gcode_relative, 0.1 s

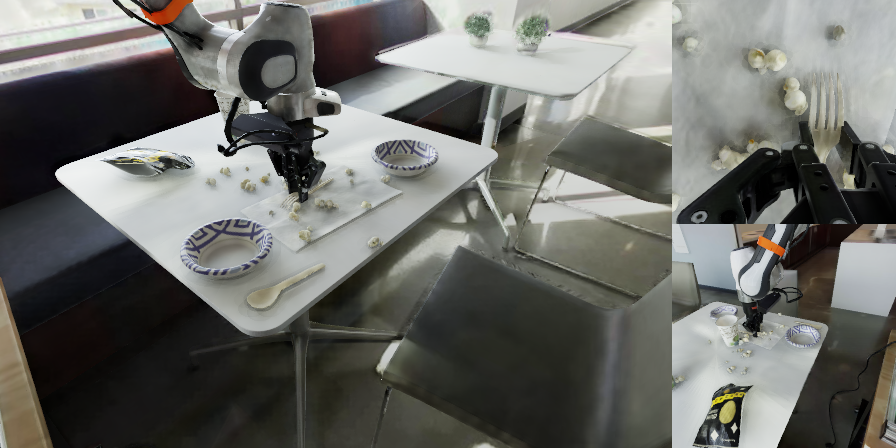R 626 106 18, 0 0 -100, -19 98 0, 24. Camera 218 -531 473, 51 64 -58, 78 -63 -2

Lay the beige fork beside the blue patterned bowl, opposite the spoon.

G91 G1 X0.2 Y0.9 Z2.5 A0.0 B0.0 C0.0 S0.0
